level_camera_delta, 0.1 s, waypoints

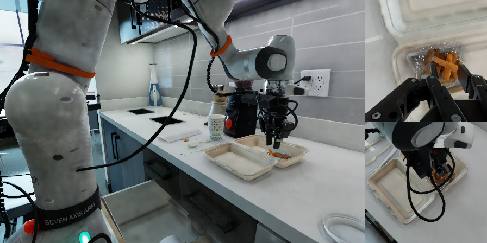R 307 244 659, -1 100 0, -33 0 94, 33. Camera 314, -1 23 97, 100 3 0

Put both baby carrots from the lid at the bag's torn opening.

R497477499501500500510
